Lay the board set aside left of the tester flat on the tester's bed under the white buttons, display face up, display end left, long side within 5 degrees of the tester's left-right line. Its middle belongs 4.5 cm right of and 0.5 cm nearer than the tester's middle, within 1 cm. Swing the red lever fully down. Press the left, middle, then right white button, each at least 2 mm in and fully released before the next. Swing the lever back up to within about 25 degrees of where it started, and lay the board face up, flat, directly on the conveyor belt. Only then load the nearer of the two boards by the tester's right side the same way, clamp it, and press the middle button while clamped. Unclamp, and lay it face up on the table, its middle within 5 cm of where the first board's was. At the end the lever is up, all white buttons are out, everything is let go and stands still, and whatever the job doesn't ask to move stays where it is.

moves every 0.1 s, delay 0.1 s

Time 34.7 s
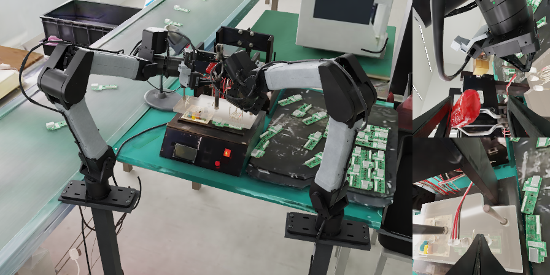C535 R529681553498568573586538466000 L509654553598517509486596475058

R501517497495500496500 L499546495485499510500
R501517497495500496500 L499546495485499510500
R501517497495500496500 L499547494485499510500
R501517497495500496500 L499547494485499510500
R501517497495500496500 L500546495485499510500
R501517497495500496500 L500546495485499510500
R501517497495500496500 L499546495485499510500
R498493501498500499500 L499546493485500510485
R495468504501500501500 L500546491485501509485
R497464492500496500500 L501512491491504504492
R498464482501492500500 L501480490497506499500
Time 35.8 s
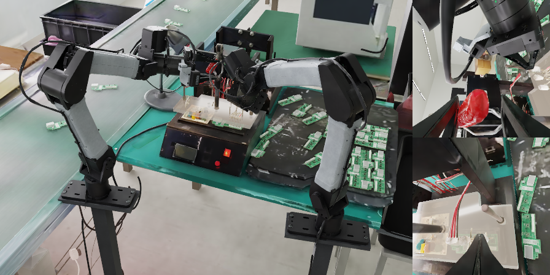C535 R531678551500571570588533466000 L509652553598517509486596476045

R500470463503481499500 L502466485497508497500
R499471451506472500500 L503448481500509494500
R500486453508465498500 L500437484500505493500
R500498465509461496500 L497434488498501493500
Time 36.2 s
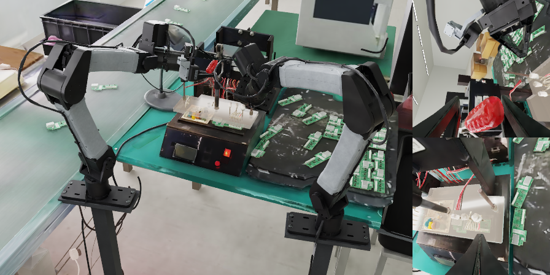C535 R533671540485567573592536485000 L510646550598517503484595472044

R500508477510459494500 L497437496492497493500
R501510483512459493500 L497437503486493493500
R500506486515458493500 L497443511478490493500
R499504486516457493500 L498448518472488494500
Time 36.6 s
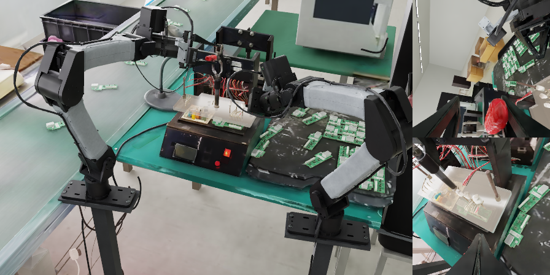C535 R538676536461559571592529526000 L509635550599516502487587452044

R499506488516457493500 L499456524468487495500
R498508488517456493500 L500460528467486495500
R499507488518456492500 L501465533466484495500
R499505488520456492500 L503471538465483495500
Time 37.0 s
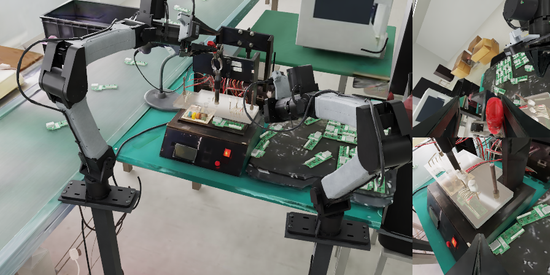C535 R542680536445554563581518555000 L510628553599517503491567426044

R501501492522458492500 L504479542463482496500
R503498496524460492500 L505487545461482498500
R506503495515468496500 L506496547460482499500
R508505496506475498500 L507504549459481499500
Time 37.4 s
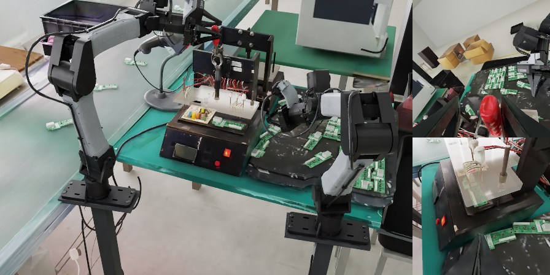C535 R548688535430555546558506581000 L513623561599516504499531405044

R502493499506483501500 L507513550458481500500
R497484503509488502500 L507520551456481501500
R494479503509492502500 L507528551456481502500
R495481503507495503500 L507535549455481503500
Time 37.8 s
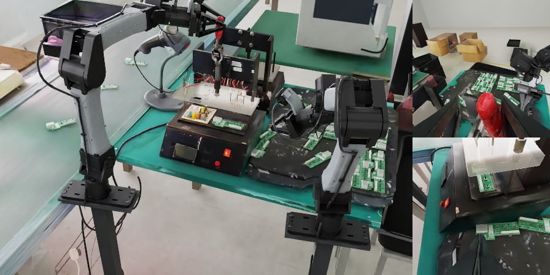C535 R549690534427555541550503586000 L515623569599516505506497400044

R496483504505496503500 L507541547455481503500
R496484503504497503500 L507546545456482504500
R497487503503498502500 L506546543462484504500
R498493501 L505545541468485504500
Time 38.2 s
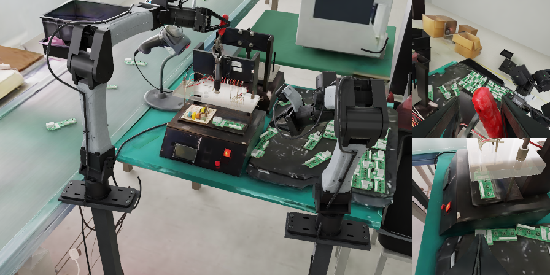C535 R548686535425552541548501588000 L518628577598518507514458410044

R499496500 L502538533478487504500
R499497500 L499533526485490505500
L499532526490490506500
L499532526492490506500
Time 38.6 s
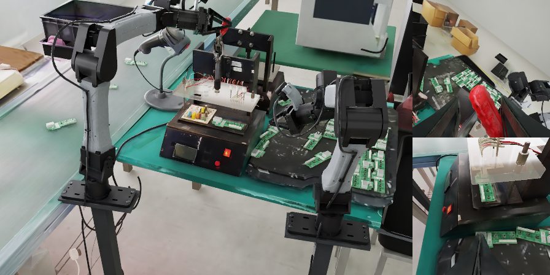C535 R548686535424551540547501588000 L519629578598518506515449415044

L499531526493490506500
L499532526494490506500
L499531526494490507500
L499531526494490507500
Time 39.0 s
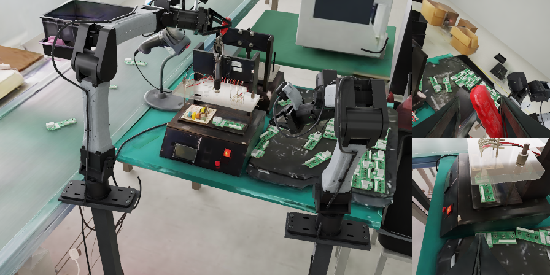C535 R548685535424551541547500588000 L519629578598518506514448416044

L499531526494490506500
L499531526494490506500
L499531526494490507500
R497515500497501500539 L495509503499498503520
R494530500494503500539 L491486481503506498520
R490546500492502500523 L480483488505505498509
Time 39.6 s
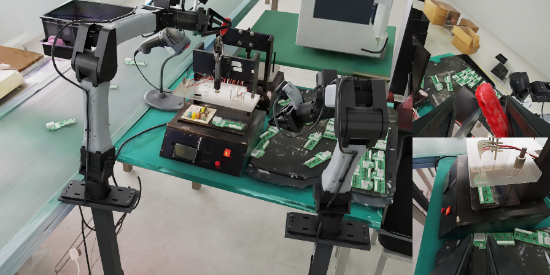C535 R548685537424549543548496588038 L518631579598519507516447417063

R487563495488502500500 L469478496508503498500
R487563495489501499500 L457485503510495501500
R488558494491501499500 L453493502512489504500
R490549495493501499500 L455499481515484507500
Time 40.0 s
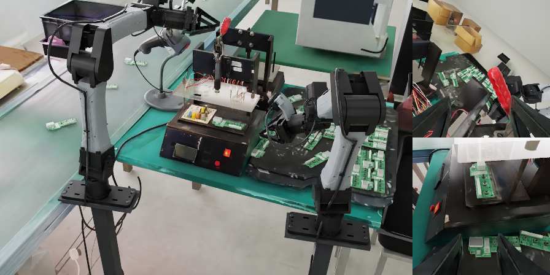C535 R543700540424550542547498588038 L503631580597522514523451416063

R492543494493501499500 L457503467518479510500
R493535493495501499500 L458507462518471512500
R494531493496501499500 L457511466517465514500
R497525491495501499500 L461522469512460516500
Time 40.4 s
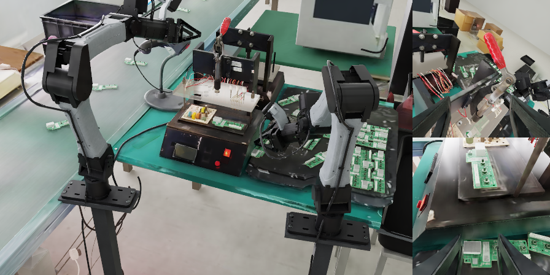C535 R540706542424549543547496588038 L491634567589527538546466418063

R499522489494501499500 L464530472508457516500
R500517489494501499500 L473538472503458515500
R500517488495501499500 L479541472500460512500
R500517488494500499500 L495551476497465512500
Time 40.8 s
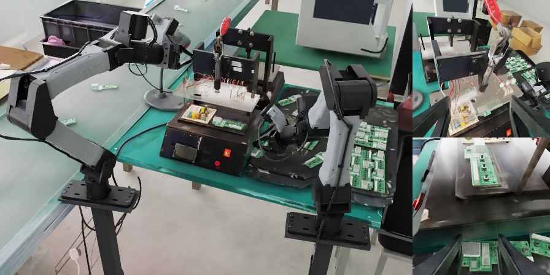C535 R540708542424549543547497588038 L489648547567539563573482434063

R500517488494500499500 L507558481496468513500
R500513491495500500500 L519553490496471512500
R500508494 L527547496497473511500
R500504497 L521551501499477511500
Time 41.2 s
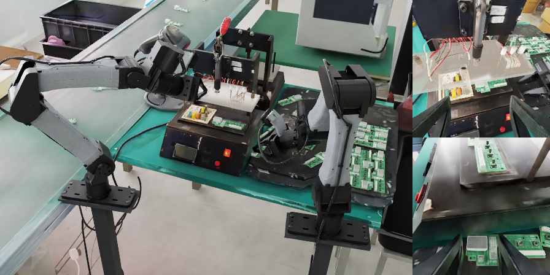C535 R540711539424551540547501588038 L498669541547555569585493448063

L517551502501482510500
L511541507503486504500
L508537509503489502500
L504525509504492499500
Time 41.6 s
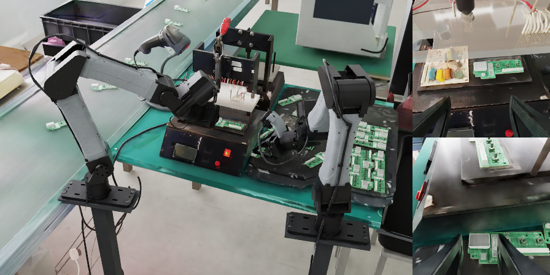C535 R540712539424551540547501588038 L504688542531560574591502459063

L505517508504494497500
L502506505503496498500
L499502502503496499500
L498498502503496500500
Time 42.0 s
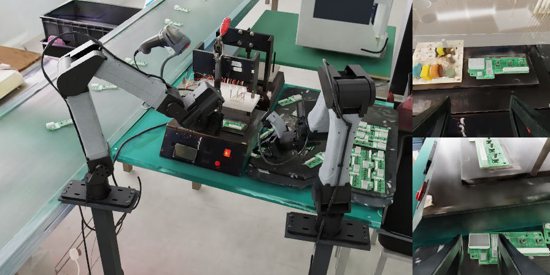C535 R540712539424551540547501588038 L505691543532558575592501461063

L498498502502497500500
L498498501502497500500
L498498501502497500500
L499498501502498500500
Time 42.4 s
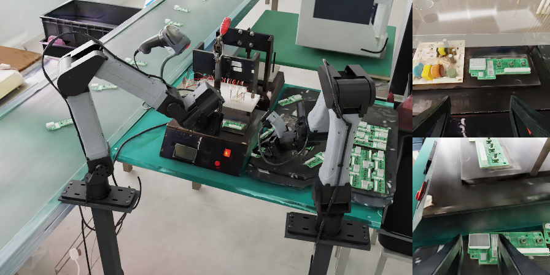C535 R540712539424551540547501588038 L505691543530557576593501462063

L499498501
hold
hold
hold
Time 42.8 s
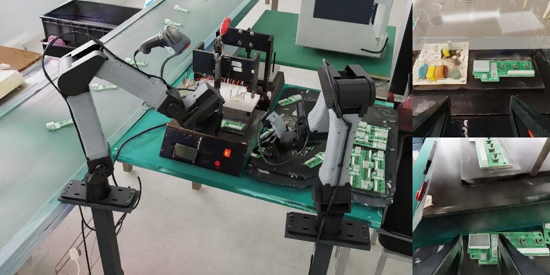C535 R540712539424551540547501588038 L504691544529556577593501464063

hold
L505504506500502501471
L509509513501504503471
L513511523502504502487
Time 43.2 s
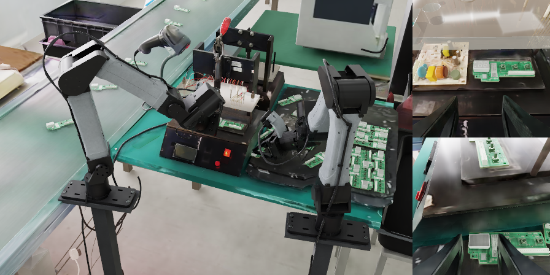C535 R540712539424551540547501588038 L506692545530556578593501464035

L512512531502504501500
L510509531503503500500
L508507527503502499500
L506505519502502499500
